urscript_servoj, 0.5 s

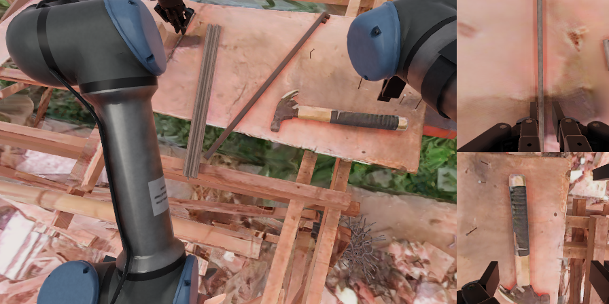R joints -55 -99 -96 -74 90 124, 525 -129 231, 0 0 -100, -100 1 0, 87. L joints -71 -143 -59 -68 90 25, 804 461 32, 0 0 -100, -13 -99 0, 17. Camera 72 2 772, 40 22 -89, 26 -96 -13
servoj([-0.9656, -1.7319, -1.6835, -1.2941, 1.5690, 2.1655]) # right
rq_move(1) # right
servoj([-1.2440, -2.4901, -1.0216, -1.1930, 1.5764, 0.4359]) # left
rq_move(205) # left

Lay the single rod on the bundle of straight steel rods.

rq_move(0) # right
servoj([-1.2416, -2.5210, -1.0157, -1.1768, 1.5766, 0.4383]) # left
rq_move(204) # left
